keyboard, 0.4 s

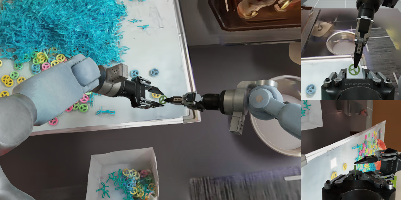R 52 1068 380, -89 43 18, -44 -90 -1, 3. L 34 1067 383, 72 69 2, 2 0 -100, 37. Camera 1158, 0 94 34, 100 0 0

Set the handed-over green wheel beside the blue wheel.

R> x3 L> a17 r16 s1 x1
